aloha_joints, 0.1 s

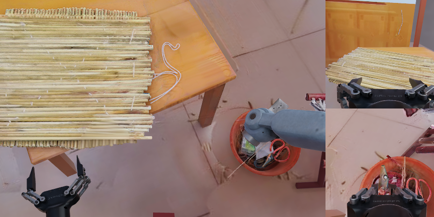R joints -24 42 -56 68 141 28 43, 408 -470 205, 25 -42 -88, -92 -37 -8, 24. L joints 95 -81 -34 -129 -11 15 5, 422 201 583, 95 -16 -26, -15 -99 3, 104. Camera 124 53 1385, 37 -16 -92, -39 -92 0
[1.662, -1.405, -0.586, -2.254, -0.185, 0.268, 0.090, 1.00, -0.413, 0.740, -0.984, 1.187, 2.462, 0.490, 0.756, 0.23]

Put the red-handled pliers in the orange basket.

[1.662, -1.405, -0.586, -2.254, -0.185, 0.268, 0.090, 1.00, -0.463, 0.796, -0.920, 1.093, 2.427, 0.481, 0.749, 0.00]
